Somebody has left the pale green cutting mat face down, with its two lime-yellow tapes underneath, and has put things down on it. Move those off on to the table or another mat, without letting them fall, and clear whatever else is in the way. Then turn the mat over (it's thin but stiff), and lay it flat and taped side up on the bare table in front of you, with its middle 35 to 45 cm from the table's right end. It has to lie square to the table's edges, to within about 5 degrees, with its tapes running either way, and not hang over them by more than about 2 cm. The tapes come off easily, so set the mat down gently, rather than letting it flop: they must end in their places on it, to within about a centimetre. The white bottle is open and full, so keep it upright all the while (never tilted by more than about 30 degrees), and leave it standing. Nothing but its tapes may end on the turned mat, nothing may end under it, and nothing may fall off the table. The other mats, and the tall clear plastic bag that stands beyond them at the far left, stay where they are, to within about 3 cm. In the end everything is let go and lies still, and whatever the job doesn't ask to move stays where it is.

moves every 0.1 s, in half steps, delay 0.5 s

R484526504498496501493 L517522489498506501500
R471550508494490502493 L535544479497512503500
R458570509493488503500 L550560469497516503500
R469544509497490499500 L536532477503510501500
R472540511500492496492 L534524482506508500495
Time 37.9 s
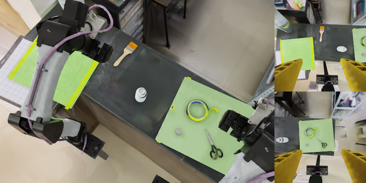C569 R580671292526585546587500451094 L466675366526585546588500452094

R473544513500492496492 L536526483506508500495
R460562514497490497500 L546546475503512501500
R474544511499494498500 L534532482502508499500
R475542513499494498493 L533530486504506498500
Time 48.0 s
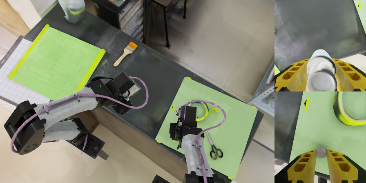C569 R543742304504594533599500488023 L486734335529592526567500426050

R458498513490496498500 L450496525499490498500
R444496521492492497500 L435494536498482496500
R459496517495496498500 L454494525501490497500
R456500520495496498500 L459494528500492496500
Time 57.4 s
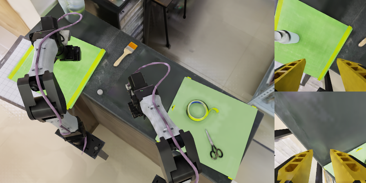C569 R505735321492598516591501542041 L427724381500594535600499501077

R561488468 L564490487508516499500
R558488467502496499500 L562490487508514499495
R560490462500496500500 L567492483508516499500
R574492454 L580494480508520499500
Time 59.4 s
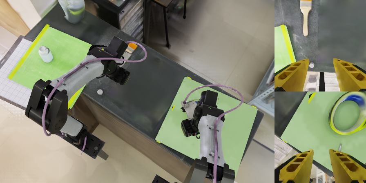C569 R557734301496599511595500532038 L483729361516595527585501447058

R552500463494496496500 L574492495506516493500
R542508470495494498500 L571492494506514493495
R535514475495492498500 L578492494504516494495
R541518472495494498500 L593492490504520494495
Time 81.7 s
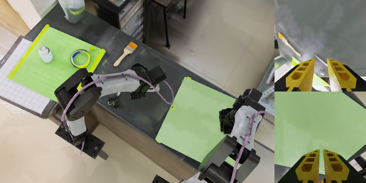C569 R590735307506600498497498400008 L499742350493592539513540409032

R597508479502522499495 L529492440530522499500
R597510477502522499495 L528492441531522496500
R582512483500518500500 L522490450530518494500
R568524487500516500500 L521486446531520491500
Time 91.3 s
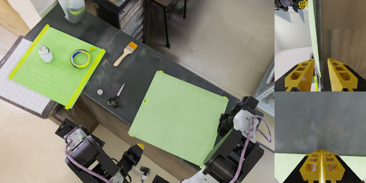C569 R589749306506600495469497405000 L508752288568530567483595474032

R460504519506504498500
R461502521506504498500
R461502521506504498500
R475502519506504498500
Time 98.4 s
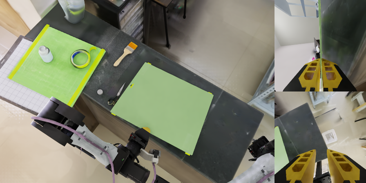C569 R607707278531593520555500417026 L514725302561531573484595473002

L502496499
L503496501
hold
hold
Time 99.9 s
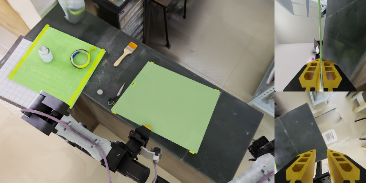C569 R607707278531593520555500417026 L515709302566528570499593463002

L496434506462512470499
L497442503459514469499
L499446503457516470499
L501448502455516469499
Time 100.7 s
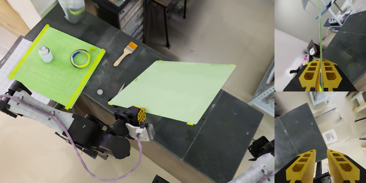C569 R607707278531593520555500417026 L509680311574523564531572438002

L510464494446524464499
L510468492443526463499
L513468490443528463499
L514472488443530463499
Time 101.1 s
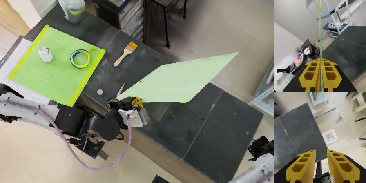C569 R607707278531593520555500417026 L507672316577523560542553426002

L517472484443534463499
L520476481443536463499
L521476478445538460499
L525478477445540460499
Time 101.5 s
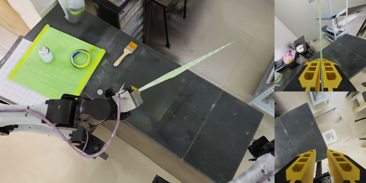C569 R607707278531593520555500417026 L504668322579525555549528417002

L527482476445542460499
L528490480445544462499
L531496481446546464499
L535508485448546468499
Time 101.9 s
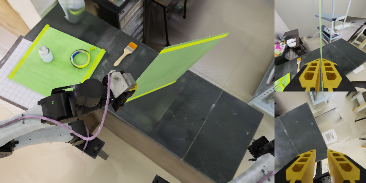C569 R607707278531593520555500417026 L502669329582529550552501414002

L535512485448546469499
L534514488450546469499
L528512490453544470499
L528520495452544472499
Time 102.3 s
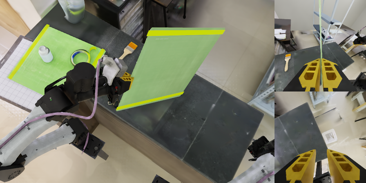C569 R607707278531593520555500417026 L500670334587529540548471417002

L526522496454542473499
L527532497453542476499
L525538498453540476499
L524542501454540478499
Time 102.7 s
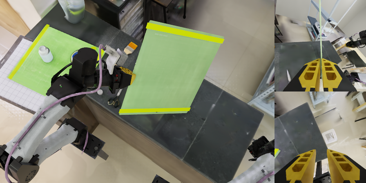C569 R607707278531593520555500417026 L502678340591533525540445427002

L524542501457540479499
L520514492471534477499
L520510492471532477499
L520518490468532481499
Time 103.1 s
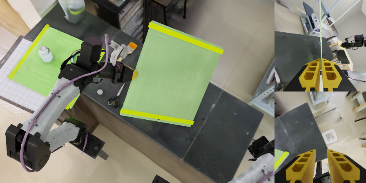C569 R607707278531593520555500417026 L504688345593536509534425443002

L520522492466530481499
L518534492463526485499
L517540489460526488499
L517532489465522489499
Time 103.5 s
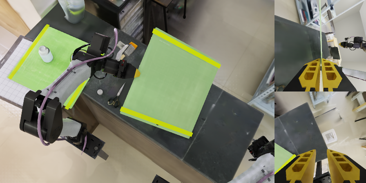C569 R607707278531593520555500417026 L506699350593537495531416455002

L515542489464520491499
L512546486465518493499
L514550492467518494499
L513554490472516494499
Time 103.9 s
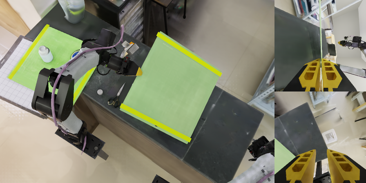C569 R607707278531593520555500417026 L509708355591536481528411465002

L506548484481512497499
L503546481489508500499
L499548483498506505499
L498558484503506512499
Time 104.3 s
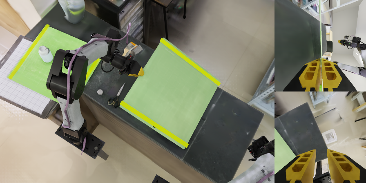C569 R607707278531593520555500417026 L511718358589535470529407477002

L494576485508506520499
L490592487514506529499
L489602489520506537514
L487602490523508540500
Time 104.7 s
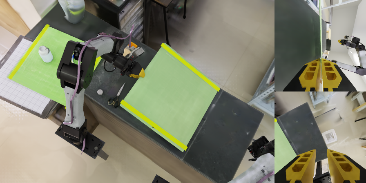C569 R607707278531593520555500417026 L511723359588533465528406483002

L493578488516506532500
L500546485505502517492
L504532483499500509492
L506524478495500504500
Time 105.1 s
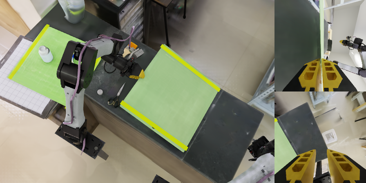C569 R607707278531593520555500417026 L510730359585541468536409478005

L508522477497502503500
L508522477499504503500
L508524477499504503500
L506528478500504504500
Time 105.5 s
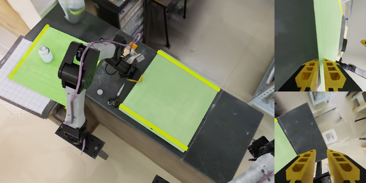C569 R607707278531593520555500417026 L508742360575560472551420467008

L506528478500506504500
L505524476498506505500
L505520476497506503500
L505520474497506503500
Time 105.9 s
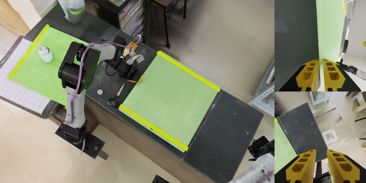C569 R607707278531593520555500417026 L508743361575561473553422467008

L505520474496506502500
L505520474496506502500
L503516477496506502500
L501512480496504502500
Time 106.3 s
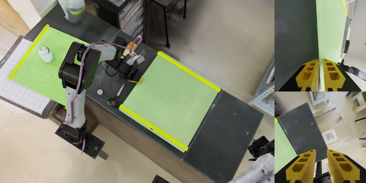C569 R607707278531593520555500417026 L508745361574562474554423466009

L501508487
L498504490
L500502494
L500500494
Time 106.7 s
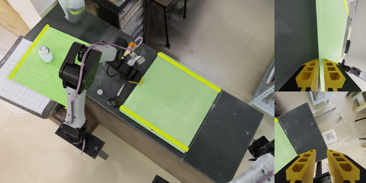C569 R607707278531593520555500417026 L509746360573563474554423465009

L500500494
L500498496
L501498497
hold
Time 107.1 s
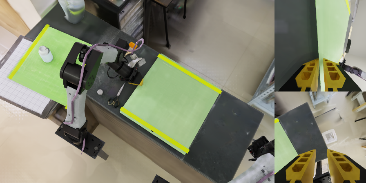C569 R607707278531593520555500417026 L509747359572564473554424465009

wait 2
L499500498
L499498498499500498506
L499496498499500498506
L497496503
L492496508
L489496511
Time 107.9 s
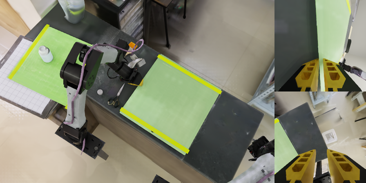C569 R607707278531593520555500417026 L509748358572564473554424465009

L484496513494494500500
L483496516494494500500
L480496519492492501500
L478496520494492500500
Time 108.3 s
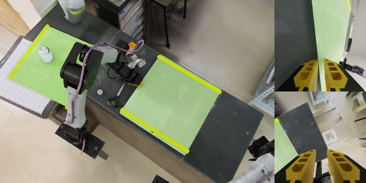C569 R607707278531593520555500417026 L508748357572564472553424462013

L477496523494490500500
L472482527496490500500
L466470533496490500500
L467440535496490500514
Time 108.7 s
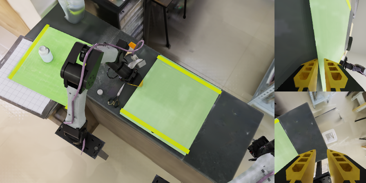C569 R607707278531593520555500417026 L508748357571564471552424461013

L471412536495492498514
L475388530494492496520
L475368523496492495513
L480390515498492494507
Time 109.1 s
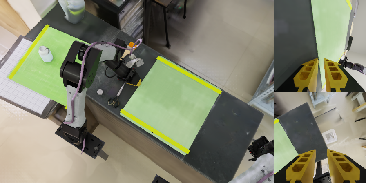C569 R607707278531593520555500417026 L504747359570565470553424462013

L488418507498490494500
L493448503496490495500
L496462506496490495500
L496464512498490494500
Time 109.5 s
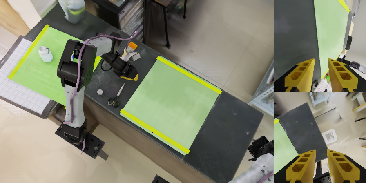C569 R607707278531593520555500417026 L500738363569565470554425462039

L497464514500490494500
L500466515501490493500
L503470512501492493500
L508478508500494494500
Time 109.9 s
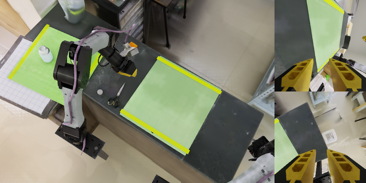C569 R607707278531593520555500417026 L499732363569565469554425462039

L506490504498496496500
L504498500
hold
hold
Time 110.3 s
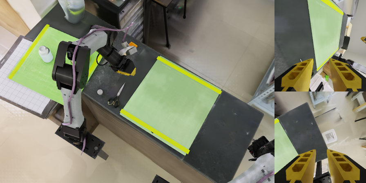C569 R607707278531593520555500417026 L498729364570565471554424463039

hold
hold
hold
hold
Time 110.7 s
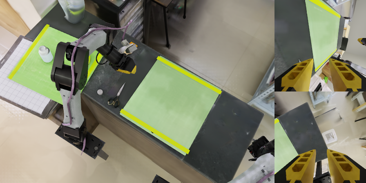C569 R607707278531593520555500417026 L498728365572563472554423465039

hold
hold
hold
hold
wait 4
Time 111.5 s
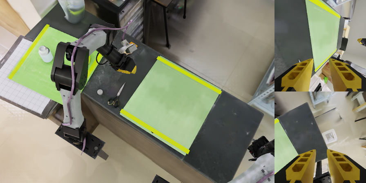C569 R607707278531593520555500417026 L499728365572563472554423465039

done
